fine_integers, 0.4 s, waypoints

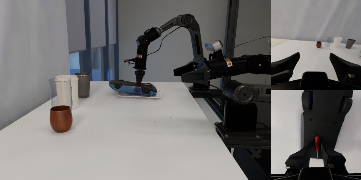R 350 -184 77, 10 1 -100, 6 -100 0, 29. L 184 316 205, 98 12 -15, 12 -99 -1, 100. Camera 273 1023 321, 8 -97 -23, -100 -8 0
35011,-18407,7704,-31294,-882,-1511,2851,18420,31649,20450,-23143,-1330,-19927,9980

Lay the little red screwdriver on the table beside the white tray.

35023,-18692,7412,-31374,-1033,-1612,2771,18420,31649,20454,-23143,-1331,-19928,9980
